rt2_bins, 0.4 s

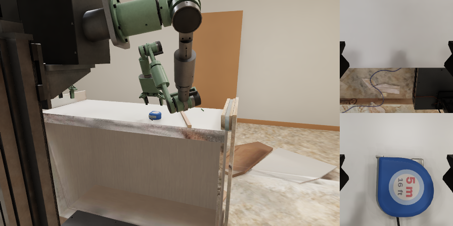R 460 -130 79, 49 2 -87, 5 -100 0, 75. L 406 446 89, 0 -3 -100, 2 -100 3, 75. Camera -641 -582 335, 92 30 -25, 31 -95 0

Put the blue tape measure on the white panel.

0 122 122 117 129 128 126 0 129 128 128 128 128 128 0
